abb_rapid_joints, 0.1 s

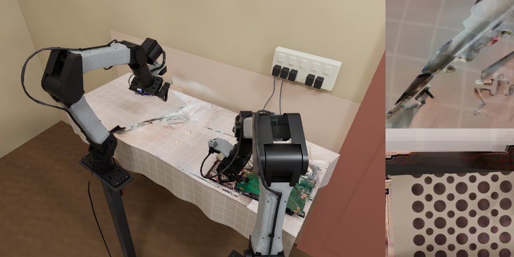R joints 40 104 65 -40 -17 -55, 239 -43 27, -6 33 -94, 99 13 -1, 76. L joints 4 73 60 -53 -5 -10, 291 345 147, 39 11 -91, 26 -97 0, 98. Camera -347 -379 783, 59 49 -64, 64 -77 0
T_ROB_R: MoveAbsJ [40.5,104.5,64.8,-39.8,-16.7,-55.4], vmax, fine, tool0;
T_ROB_R: g_MoveTo 75.5;
T_ROB_L: MoveAbsJ [4.2,73.2,60.0,-53.1,-4.6,-10.0], vmax, fine, tool0;
T_ROB_L: g_MoveTo 97.8;

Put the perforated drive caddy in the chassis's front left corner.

T_ROB_R: MoveAbsJ [39.0,99.4,70.1,-49.6,-18.5,-56.0], vmax, fine, tool0;
T_ROB_L: g_MoveTo 97.9;
